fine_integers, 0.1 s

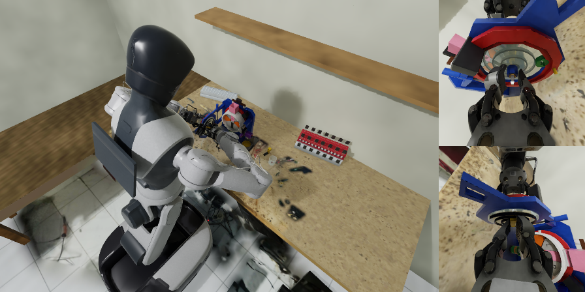R 385 98 195, 23 91 -34, 72 7 69, 11. L 409 146 165, 29 -94 -19, -70 -8 -71, 22. Camera -269 -590 1164, 47 43 -77, 67 -74 0
38539,9798,19474,-11258,-20779,-16145,1124,40941,14627,16499,11304,-19091,17861,2213

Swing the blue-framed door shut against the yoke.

38638,9705,19449,-11281,-20792,-16141,2394,40934,14636,16491,11287,-19085,17870,0
